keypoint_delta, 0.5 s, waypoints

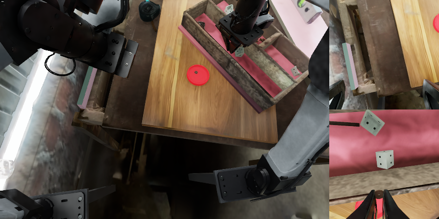R 234 475 361, 13 99 -3, 57 -10 -82, 10. L -94 358 244, 14 89 43, 94 2 -33, 91. Camera 598, 6 95 32, 100 -6 0

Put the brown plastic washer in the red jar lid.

R429496447518494521507499529 L500499500505501497497501502
